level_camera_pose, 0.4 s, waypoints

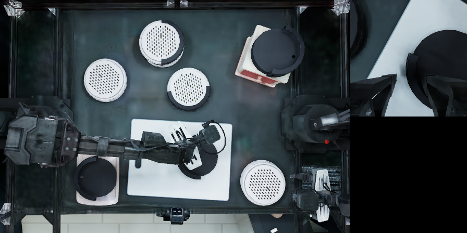R 388 807 -208, -41 91 -1, -1 -1 -100, 50. L 29 828 -60, 19 98 10, 46 0 -89, 38. Camera 867, -1 100 3, 100 1 0
R597702198459591499499499400050 L507707235519598510546500411038

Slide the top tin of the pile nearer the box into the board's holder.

R597702198459591500499499400050 L516698228529595510532501405039
